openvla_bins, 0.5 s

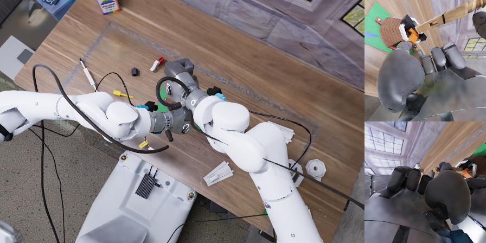R 16 -137 679, 36 -52 77, 87 49 -8, 24, tips -36 -149 236, -33 -180 237, -13 -152 139, 9 -147 136, 26 -157 126. L 10 -43 780, 10 -52 85, 99 13 -3, 25, tips -35 141 237, -34 174 236, -12 143 142, 9 141 144, 23 151 131. Camera 956, 0 -23 -97

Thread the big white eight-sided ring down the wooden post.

127 155 87 133 100 130 73 128 128 128 128 128 128 128 128 128 128 128 128 128 128 128 128 128 128 128 128 128 74 128 128 128 128 128 128 128 128 128 128 128 128 128 128 128
